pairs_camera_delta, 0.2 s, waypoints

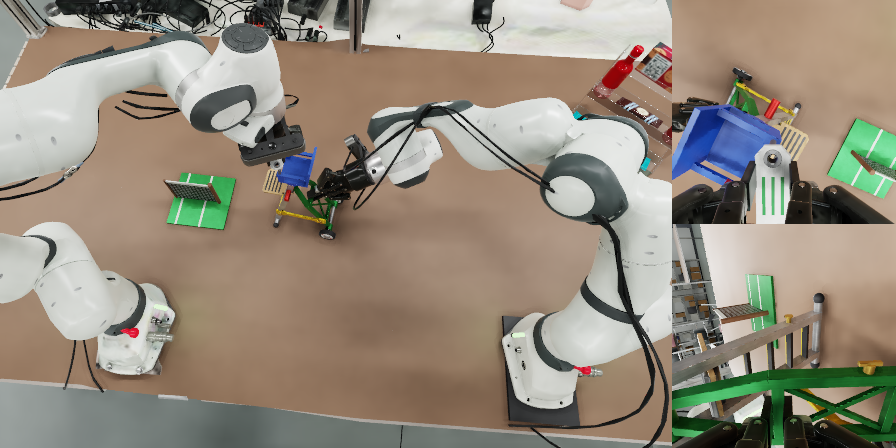R -60 -77 1152, -87 35 34, 48 43 77, 11. L -138 -149 971, -1 39 92, -96 26 -12, 30. Camera 1162, 1 -39 -92

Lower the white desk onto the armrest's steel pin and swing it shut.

R: position x=+0 y=+0 z=+0 grip=-10 | L: position x=+2 y=+1 z=+4 rotation rx=+0.3 ry=-2.6 rz=+0.4 grip=-30
